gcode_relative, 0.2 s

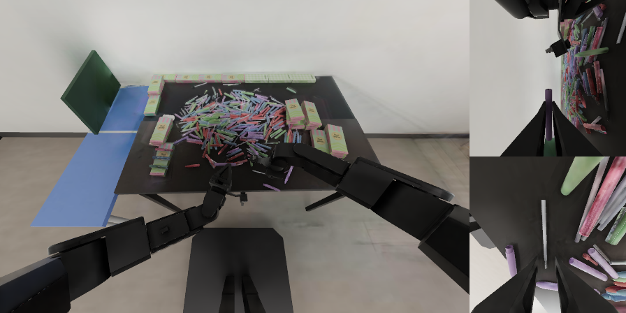R 480 -141 15, 0 0 -100, 96 -29 -1, 27. L 462 46 120, 93 -35 8, 8 0 -100, 10. Base. Camera 217 25 626, 50 0 -87, 0 -100 0

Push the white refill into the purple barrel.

T1 G91 G1 X-1.7 Y1.6 Z-2.4 A-0.4 B0.0 C0.4 S26.9
T2 G91 G1 X0.0 Y0.0 Z0.0 A0.0 B0.0 C0.0 S2.9
